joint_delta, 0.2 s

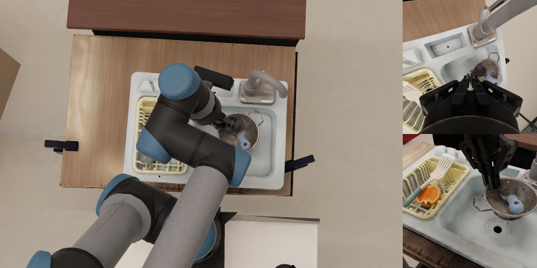R joints -202 -115 145 -121 -110 -2, 258 -54 123, -13 -33 -94, -32 -88 35, 7. Camera 17 -17 1539, 15 0 -99, 6 -100 1

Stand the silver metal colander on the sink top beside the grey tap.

R522472500509504454493
